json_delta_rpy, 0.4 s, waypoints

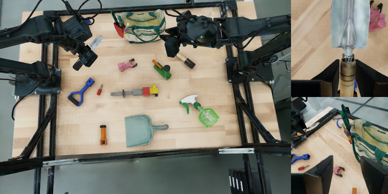R 74 -84 268, 42 75 -50, 73 -61 -30, 34. L 69 233 163, 9 -31 -95, -76 -64 14, 17. Camera -319 11 986, 22 -1 -98, -6 -100 -1

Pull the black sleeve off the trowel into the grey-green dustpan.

{"right": {"position": {"x": -1.4, "y": 29.5, "z": 94.3}, "rotation": {"roll": 26.6, "pitch": 16.9, "yaw": -3.9}, "grip": 0.63}, "left": {"position": {"x": 22.6, "y": -50.0, "z": 107.7}, "rotation": {"roll": -27.6, "pitch": 5.4, "yaw": 16.1}, "grip": 0.00}}
